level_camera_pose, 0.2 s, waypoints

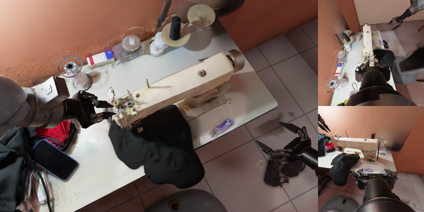R 350 705 156, -46 60 65, 82 1 57, 102. L -132 601 193, 50 83 25, 37 5 -93, 22. Camera 878, 0 95 32, 100 0 0
R587676289454560565582501557102 L467650298550583525537505407022

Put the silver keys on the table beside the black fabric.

L470651302551584518528503404022
